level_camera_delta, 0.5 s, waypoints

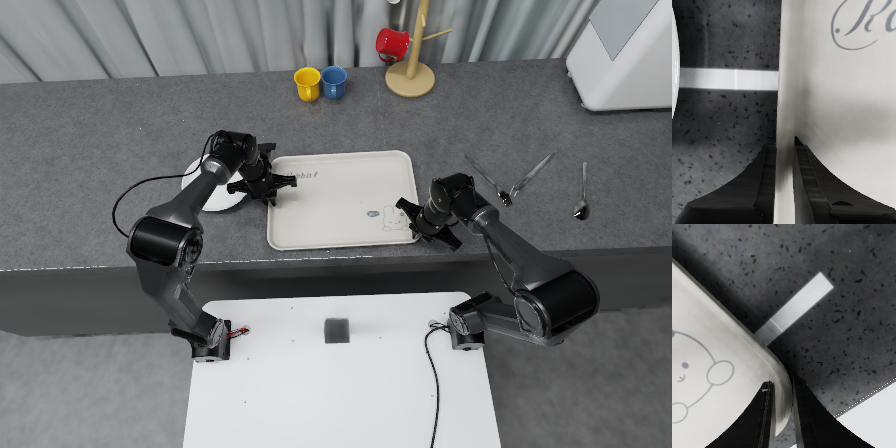R 183 815 387, -8 99 7, 75 11 -65, 9. L -182 818 492, 10 99 1, 99 -10 6, 12. Camera 840, -2 89 46, 100 2 0

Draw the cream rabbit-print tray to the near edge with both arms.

R488500498501503500491 L490500501500499499488
